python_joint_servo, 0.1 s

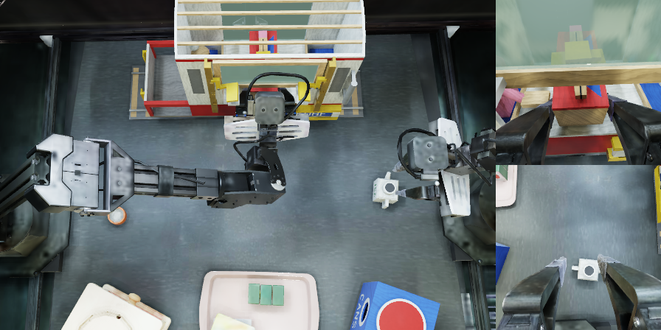R joints -21 -50 55 16 51 -26, 34 -245 182, 0 58 -82, 100 -1 -1, 31. L joints 3 38 -9 -102 -81 60, 232 -21 133, 96 -1 -27, -1 -100 2, 51. Camera -147 20 976, 26 -1 -96, -2 -100 0
right.servo_j([-0.365, -0.875, 0.968, 0.272, 0.891, -0.446])
right.gripper.move(0.031)
left.servo_j([0.050, 0.670, -0.156, -1.780, -1.414, 1.050])
left.gripper.move(0.051)

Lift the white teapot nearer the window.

right.gripper.move(0.032)
left.servo_j([0.047, 0.672, -0.149, -1.779, -1.414, 1.048])
left.gripper.move(0.010)
